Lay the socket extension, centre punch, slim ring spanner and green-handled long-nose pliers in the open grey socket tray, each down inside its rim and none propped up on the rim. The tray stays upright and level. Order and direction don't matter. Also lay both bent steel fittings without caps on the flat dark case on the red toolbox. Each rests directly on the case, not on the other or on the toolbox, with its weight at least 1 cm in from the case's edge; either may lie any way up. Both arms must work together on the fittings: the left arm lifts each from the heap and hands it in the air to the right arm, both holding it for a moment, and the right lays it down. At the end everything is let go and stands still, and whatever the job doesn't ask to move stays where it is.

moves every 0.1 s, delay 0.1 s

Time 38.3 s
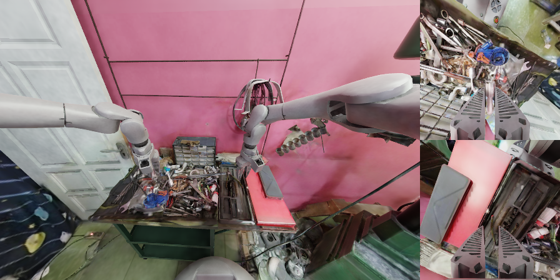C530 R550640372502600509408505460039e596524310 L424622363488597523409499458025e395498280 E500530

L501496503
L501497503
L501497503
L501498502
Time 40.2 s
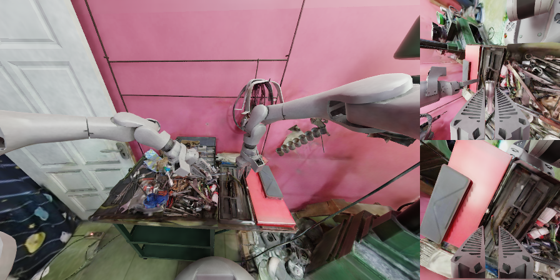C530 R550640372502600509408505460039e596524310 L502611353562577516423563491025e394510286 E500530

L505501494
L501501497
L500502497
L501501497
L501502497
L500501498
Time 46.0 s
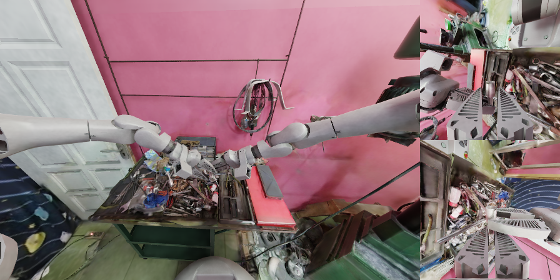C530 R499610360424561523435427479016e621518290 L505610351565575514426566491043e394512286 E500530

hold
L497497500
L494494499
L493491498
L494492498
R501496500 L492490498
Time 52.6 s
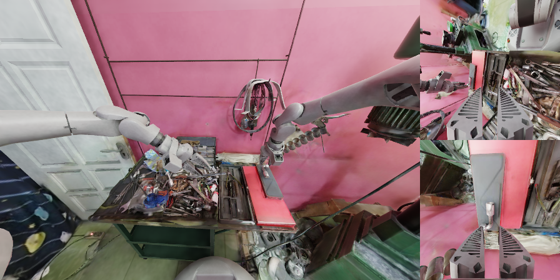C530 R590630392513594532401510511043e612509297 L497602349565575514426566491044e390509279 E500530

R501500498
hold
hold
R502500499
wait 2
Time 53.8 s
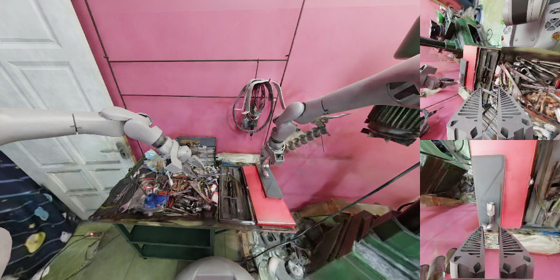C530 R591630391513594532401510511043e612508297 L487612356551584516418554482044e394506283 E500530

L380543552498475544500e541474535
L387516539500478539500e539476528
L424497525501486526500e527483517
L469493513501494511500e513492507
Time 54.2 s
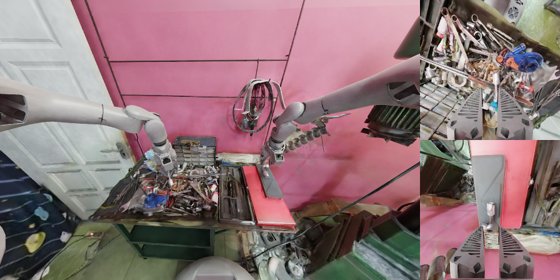C530 R591630391513594532401510511043e612508297 L442627372494598520412505453044e406498294 E500530

L494498504501499503500
hold
hold
hold
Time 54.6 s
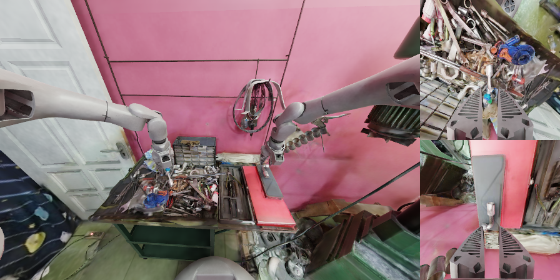C530 R591630391513594532401510511043e612508297 L438626374488597521414500450044e409497296 E500530

hold
L500506501500500500481
L501511502500500500481
L499515503500500500492
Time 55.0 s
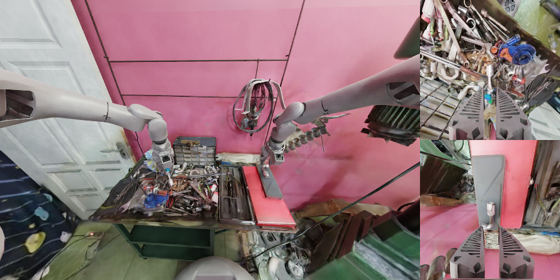C530 R591630391513594532401510511043e612508297 L438627375488597521413500450028e409497296 E500530

L499516503
L498517502
L497517502
L497513502
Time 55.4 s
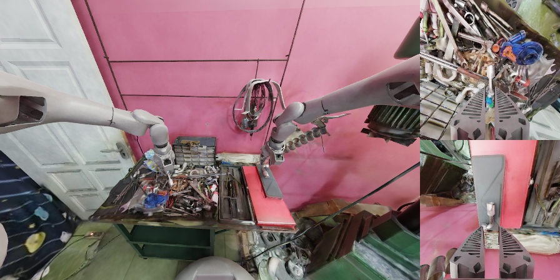C530 R591630391513594532401510511043e612508297 L438633376488597521413500450024e410500299 E500530

L498509501
L499507501
L498507501
L498504501
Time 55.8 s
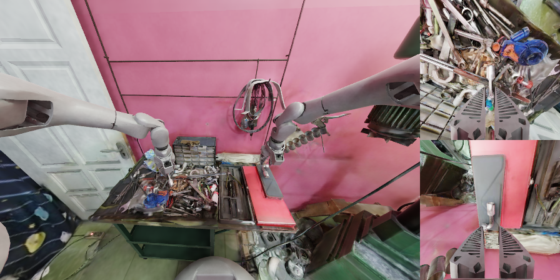C530 R591630391513594532401510511043e612508297 L438636376488597521413500450024e411502300 E500530

L499502500
L499501500500500500476
L499501500500500500476
L500501500500500500490
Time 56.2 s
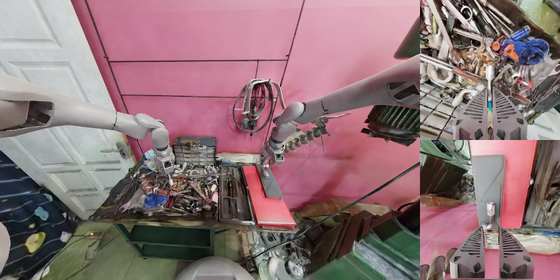C530 R591630391513594532401510511043e612508297 L437637377488597521413500450011e411502300 E500530

L499501500500500500490
L499501500500500500490
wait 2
L500495500
L500489500
L500484500
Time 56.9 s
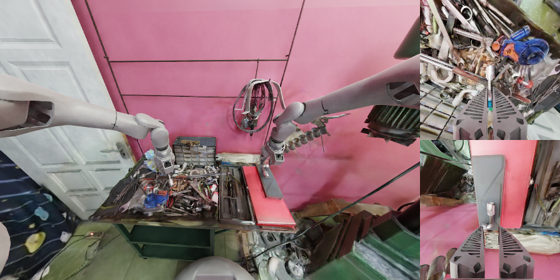C530 R591630391513594532401510511043e612508297 L437636377488597521413500450011e411501300 E500530

L501483499
L502482500
L503482500
L503482500e503488496
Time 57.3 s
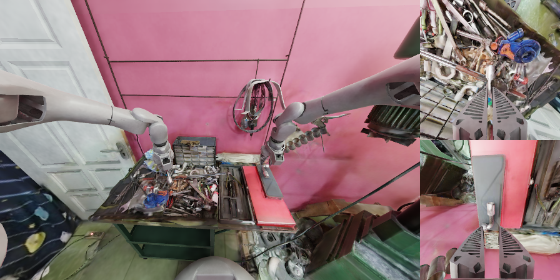C530 R591630391513594532401510511043e612508297 L436630376487597521413499450011e410499298 E500530

L502486500e504489497
L502485501
L503484500
L502484499
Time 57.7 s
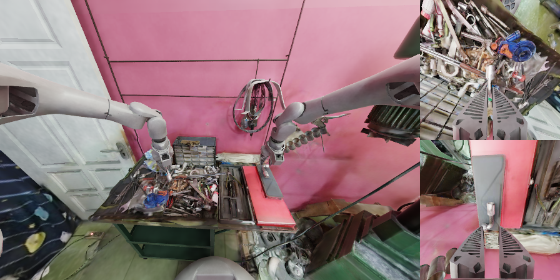C530 R591630391513594532401510511043e612508297 L437625377487597521413500450011e411495297 E500530

L502483500
L503482500
L502482500
L502482500e505487496
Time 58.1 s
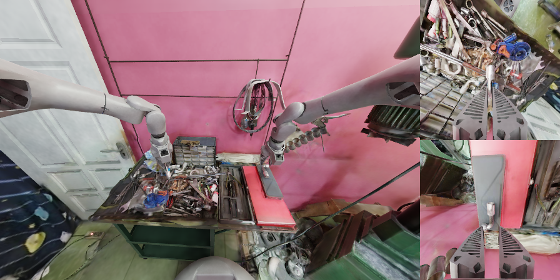C530 R591630391513594532401510511043e612508297 L436619377487597521413499450011e411492295 E500530

L503486500e507488497
L502490502
L501496502
L501498500
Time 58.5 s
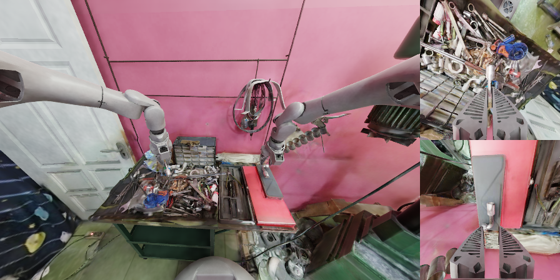C530 R591630391513594532401510511043e612508297 L437615377488597521413500450011e412489294 E500530

hold
hold
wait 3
L506501501499501499490e502501502
L520504505499504495490e503506506
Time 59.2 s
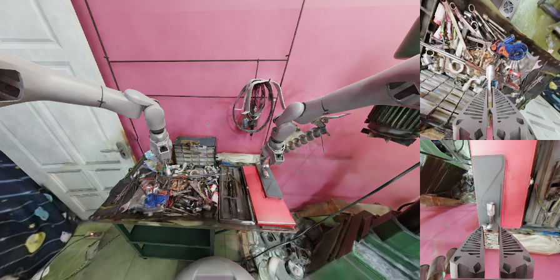C530 R591630391513594532401510511043e612508297 L437615377488597521413500450011e412489294 E500530

L539508509499509490490e503512510
L556512509498513485490e503518514
L568513505497515481490e504524516
L574511498496515478490e504528517
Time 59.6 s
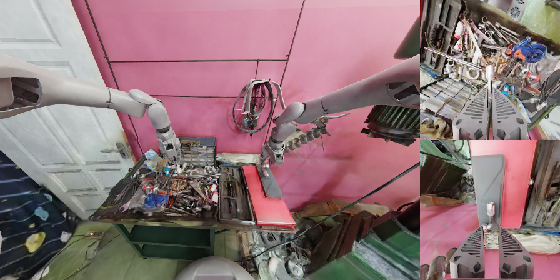C530 R591630391513594532401510511043e612508297 L456617381508598520408515463011e413494298 E500530

L576507490495515476490e504531517
L573501484495515475490e504533516
L565496479494513476490e503534514
L553492476494511477490e503532511
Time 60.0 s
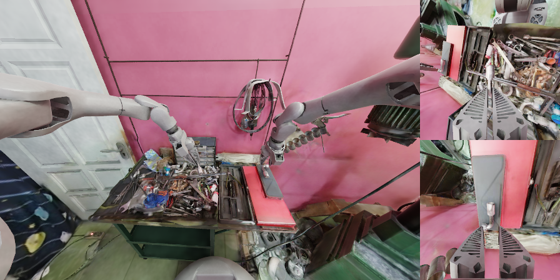C530 R591630391513594532401510511043e612508297 L487615378544589510413545481011e415505304 E500530

L541491476494509480490e502528508
L528491480495506485490e502522506
L516496487496503491490e501515503
L506499494498501496490e501507502
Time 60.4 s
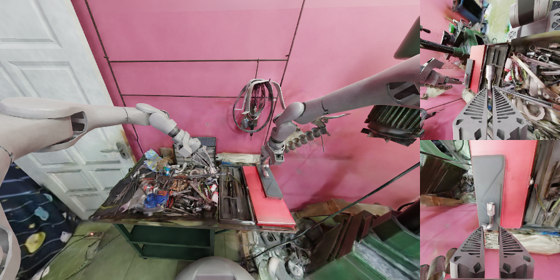C530 R591630391513594532401510511043e612508297 L503611370565576498424564486011e416514307 E500530

L502500498
hold
hold
hold
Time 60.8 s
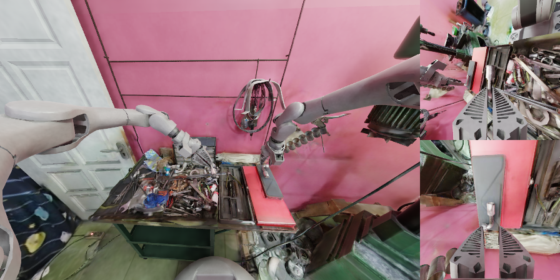C530 R591630391513594532401510511043e612508297 L504610369567574497426566486011e416515307 E500530

R494501498500499502500e502500498
R479504492500497507500e506499494
R459505484500495514500e511498489
R440503477500493521500e516497484
R423495469501491526500e519498480
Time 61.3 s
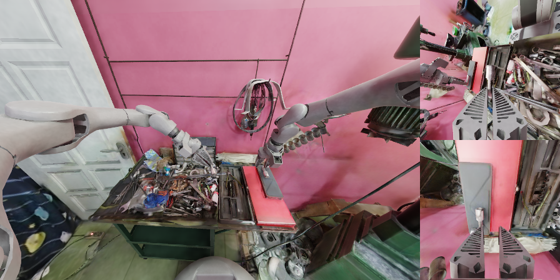C530 R578632387498595532400496506043e615508294 L504610369567574497426566486011e416515307 E500530

R411484461501489530500e520499477
R403471456501489532500e520500475
R405459453502489532500e519502476
R412450452502490531500e517503476
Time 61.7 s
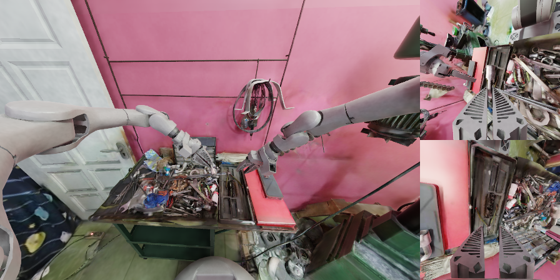C530 R542624370454584528411455491043e622508286 L504610369567574497426566486011e416515307 E500530

R426447456502491527500e514503480
R445453465502493521500e510503484
R468469478501495513500e506503490
R487486492501498506500e503502496
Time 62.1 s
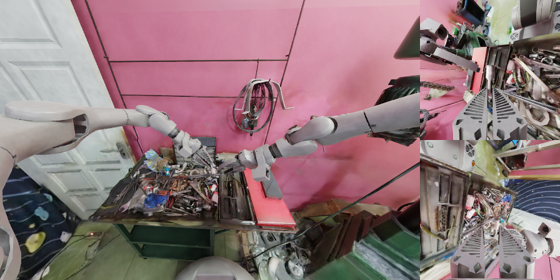C530 R515606354426563523433428481043e627509279 L504610369567574497426566486011e416515307 E500530

R497496498
hold
hold
hold
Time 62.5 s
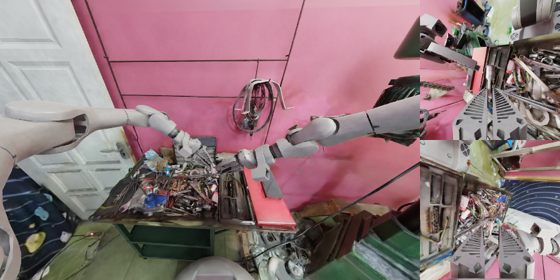C530 R513604353424561522436426480043e627509278 L504610369567574497426566486011e416515307 E500530

R496504502
R492509504
R493508502
R493508502e501514504
R491508504501500500500e500516505
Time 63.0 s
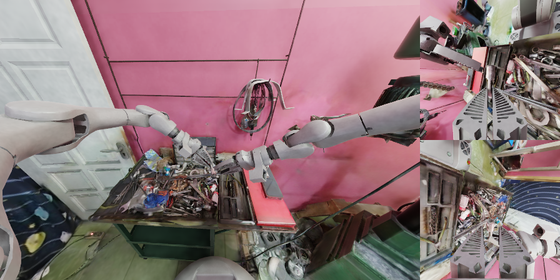C530 R510605354423560523436426479043e626510280 L504610369567574497426566486011e416515307 E500530

R497511501
R495510501
R491509503
R494508502
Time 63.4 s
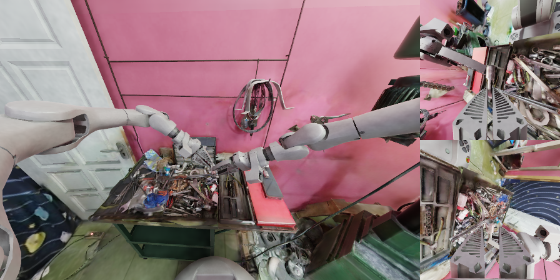C530 R508608355423560523436426478043e626514282 L504610369567574497426566486011e416515307 E500530

R494508502
R491508504
R493507503
R496506501
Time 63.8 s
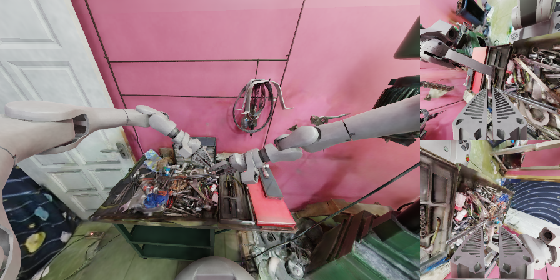C530 R505610356423560523436426478043e624515285 L504610369567574497426566486011e416515307 E500530

R496505502
R497504502
R499503501
R500501501500500499469
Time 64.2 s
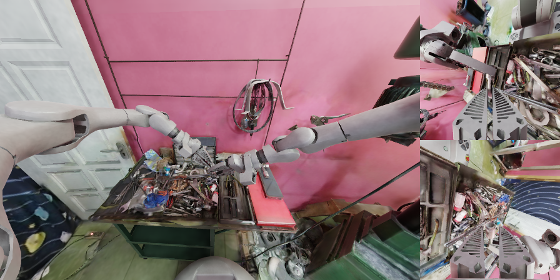C530 R503612356423560523436426478043e623516287 L504610369567574497426566486011e416515307 E500530

R500500501500500499469
R500500501500500500485
R500500501500500500487
R500500501500500500487
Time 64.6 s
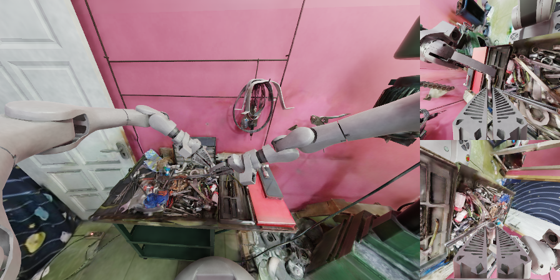C530 R503612356424561523435427478026e623516287 L504611369567574497426566486011e416515307 E500530

R500499500500500500487
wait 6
L500500500500500500528
L500500500500500500528
L500500500500500500523
hold
hold
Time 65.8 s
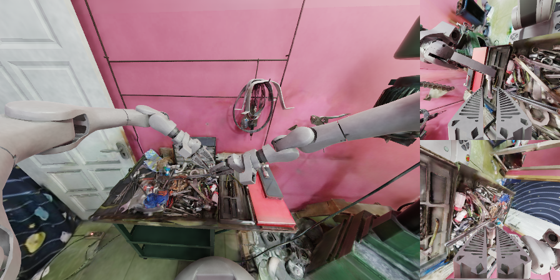C530 R503612356424561523435427478026e623516287 L504611369567574497426566486037e416515307 E500530

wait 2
L497496500
L494493500
L492491501
L492492502
R500497500 L491491502
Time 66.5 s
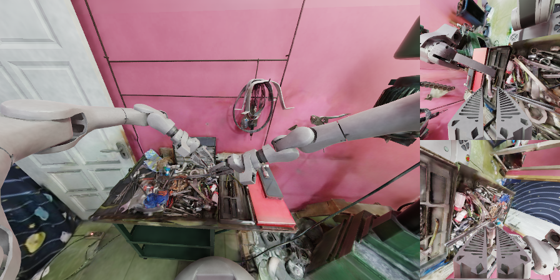C530 R503612356424561523435427478026e623515287 L502609369567574497426566486037e415515306 E500530

R500494500 L489489502
R500493500 L489489502
R500492499 L489488501
R500492499 L489488501
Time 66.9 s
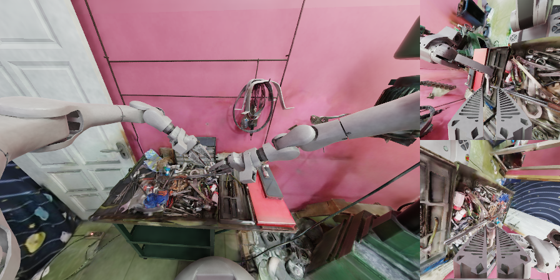C530 R503610356424560523436427478026e623515286 L499605369567574496426566486037e414513306 E500530

R500493499 L490489502
R501496499 L493493502
L497497501
L498499501
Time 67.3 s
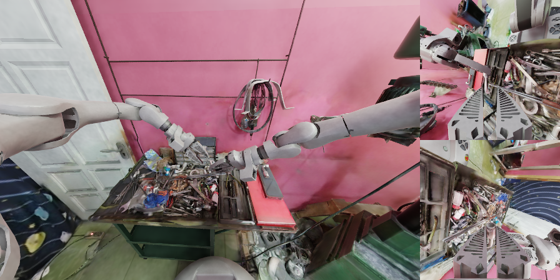C530 R503607356424560523436427478026e623514286 L496602369567574497426566486037e413512305 E500530

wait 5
R502502500500500499490e500500500
R510508501500502496490e502500497
R521515503500503492490e504500494
R531519504500504489490e506501491
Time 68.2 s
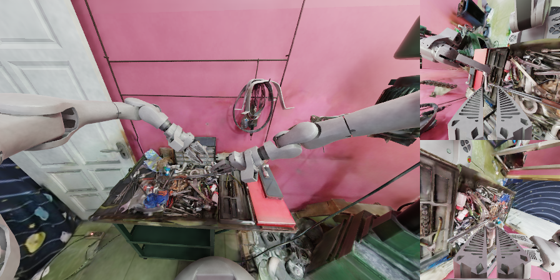C530 R506610356427564524432429480026e624514285 L496602369567574497426566486037e413511305 E500530

R540523504500505486490e508501488
R549526502500507484490e509502485
R556526501500507482490e510502483
R562523500500508481490e510503483
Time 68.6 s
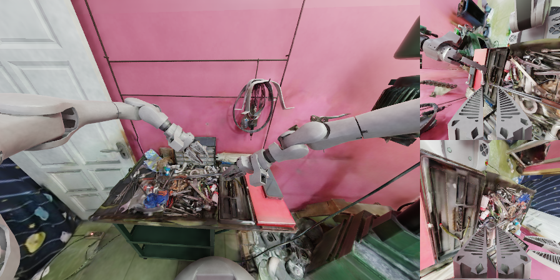C530 R524621357444578528417445487026e627514280 L496602369567574497426566486037e413511305 E500530

R566520498500508480490e510504482
R567516496500508480490e509506482
R566511495500507480490e508507483
R564507493500507481490e508507483
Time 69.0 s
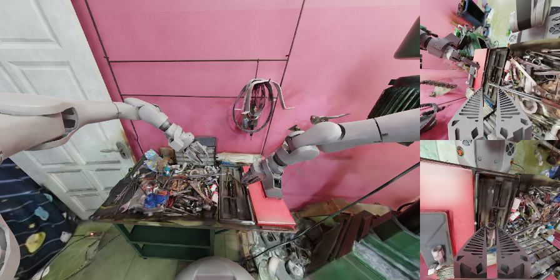C530 R552630355472591532404472498026e631516273 L496602369567574497426566486037e413511305 E500530

R560503491500507482490e507507484
R554499491500506484490e506507485
R547496492500505486490e505507487
R538495494500504488490e504506490
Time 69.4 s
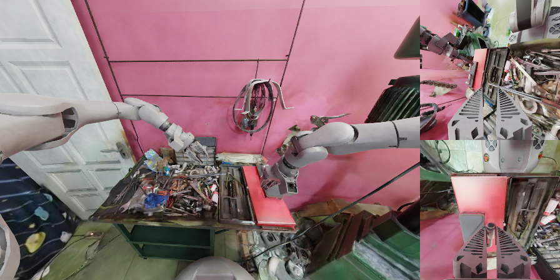C530 R576632351499595532400496507025e633519267 L496602369567574497426566486037e413511305 E500530

R528496495501503491490e502505492
R516496499501501495490e502502494
R506497501e501501497
R502498503
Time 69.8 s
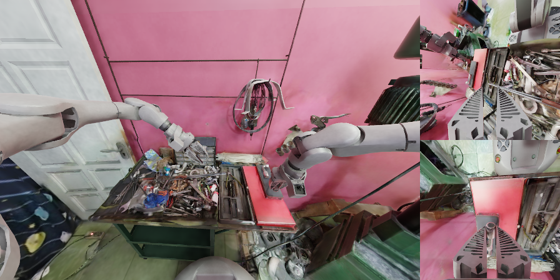C530 R585632348510594531401507511025e634520264 L496602369567574497426566486037e413511305 E500530

R502498503
R502498503
R502498503
R502499503
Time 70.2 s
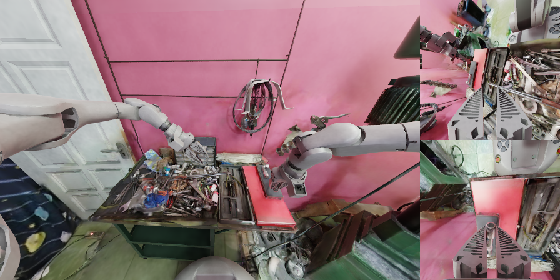C530 R585631348510594531401507511025e634521264 L496602369567574497426566486037e413511305 E500530

R501499503
hold
hold
hold
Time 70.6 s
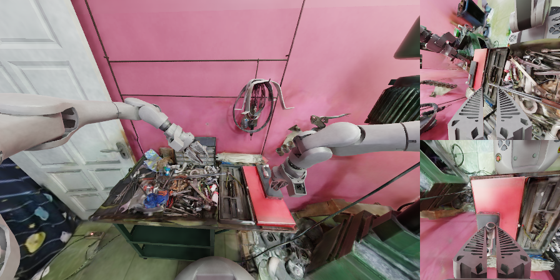C530 R586631349510594532401507511025e634520265 L496602369567574497426566486037e413511305 E500530

hold
R501505503
R501509507
R500513507
R500512505
R500512502
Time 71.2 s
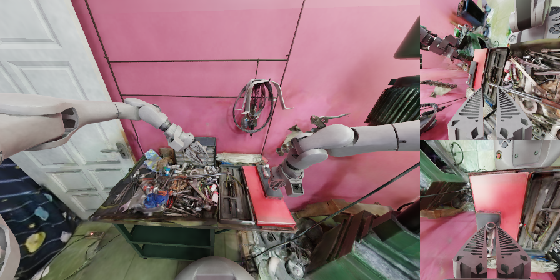C530 R587634352510594532401507511025e633520267 L496602369567574497426566486037e413511305 E500530

R499512501
R499513500
R498514500
R498513499
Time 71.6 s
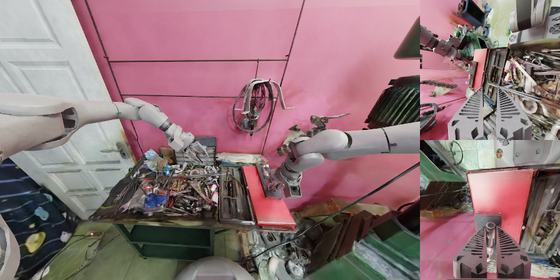C530 R587639353511594532401507511025e633521269 L496602369567574497426566486037e413511305 E500530

R499512499e500508501
R499507499e501507499
R500505496
R500502497499500501514
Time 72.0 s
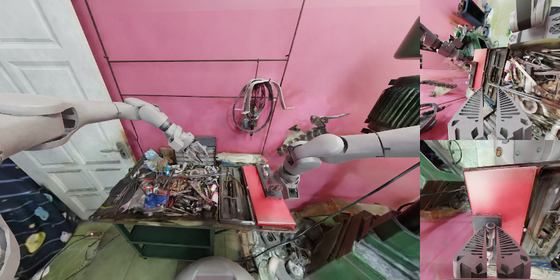C530 R586642353510594533401507511025e632523270 L496602369567574497426566486037e413511305 E500530

R500501498500500500513
R499500499500500500511
R498500498
R499501498
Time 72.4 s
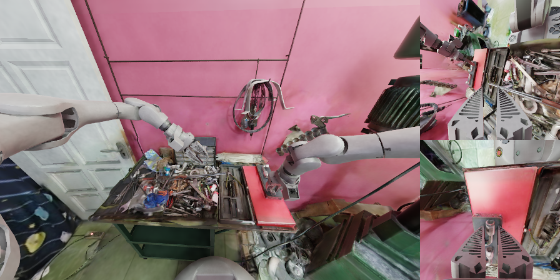C530 R587642353510594533401507511037e633523270 L496602369567574497426566486037e413511305 E500530

R499501498
R499495496
R498489495
R499485495
R499488497
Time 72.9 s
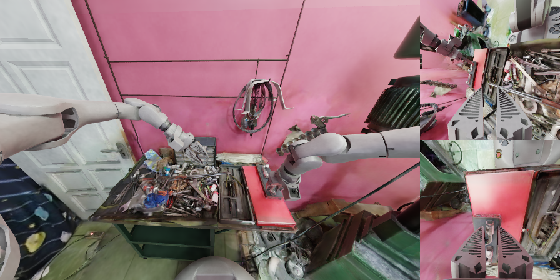C530 R586640351510594532401507511037e633523269 L496602369567574497426566486037e413511305 E500530

R500488499500500501509
R500486499500500500509
R501484500500500500505
R500484500
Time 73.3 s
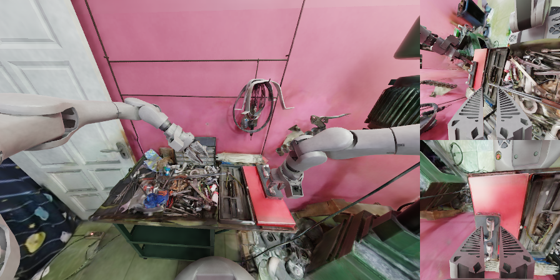C530 R586635351510594532401507511045e634522266 L496602369567574497426566486037e413511305 E500530

R501484501
R501490501
R500495500
hold
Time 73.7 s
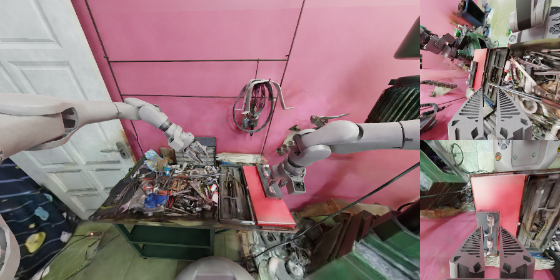C530 R586630351510594532401506511045e634521265 L496602369567574497426566486037e413511305 E500530

hold
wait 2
L505501497e502499501
L516506490496501501500e508497504
L529512480492501502500e517495509
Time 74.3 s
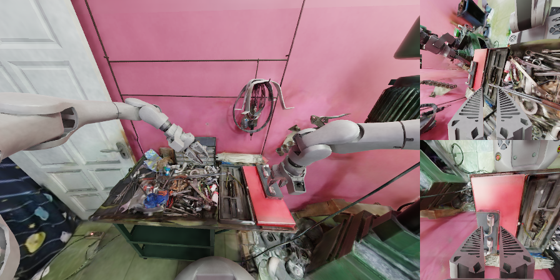C530 R586630351510594532401506511045e634521265 L497602368567574496426566485037e414511305 E500530

L537522469488500505500e524491511
L536529458485499508500e528487511
L527537451483497512500e533484510
L512543447481494516500e535483509
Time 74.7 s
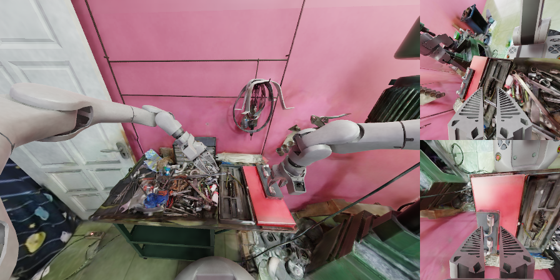C530 R586630351510594532401507511045e634521265 L508614355561577483422555470037e423508309 E500530

L494545445481492520500e535482506
L476545448482490523500e533483504
L463539453484489523500e530484502
L457531461486489522500e526487500
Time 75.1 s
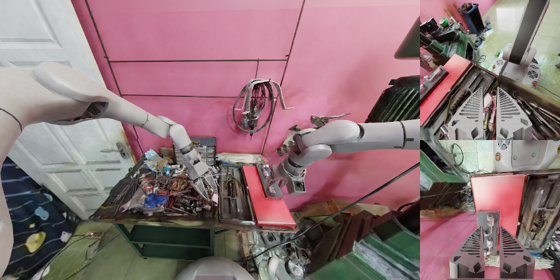C530 R586630351510594532401507511045e634521265 L502632333542585467417521447037e435503312 E500530

L462521471490491518500e520489499
L475511482495495511500e512493499
L490504492498499505500e505496499
L499501497
